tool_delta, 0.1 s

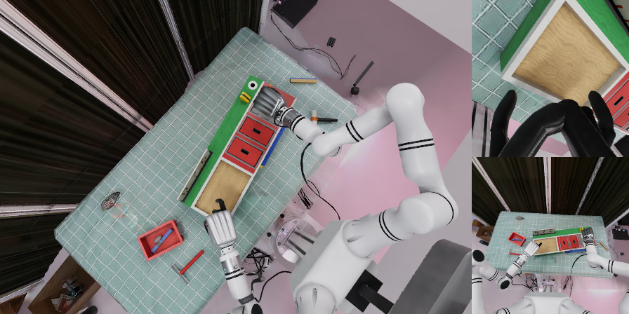R 110 961 335, 6 99 9, -87 0 50, 35, tips -24 90 124, -43 117 151, -31 77 82, -45 76 74, -65 69 67. L -64 957 -53, 12 93 36, -18 -33 92, 83, tips 26 78 135, 43 149 147, 39 79 96, 49 70 65, 58 73 48. Camera 1123, -1 99 15, 100 1 0

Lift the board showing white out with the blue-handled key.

R499499505500499501465t500500500i500500500l500500500 L500500500500500500506t500500500i500499500r500500500
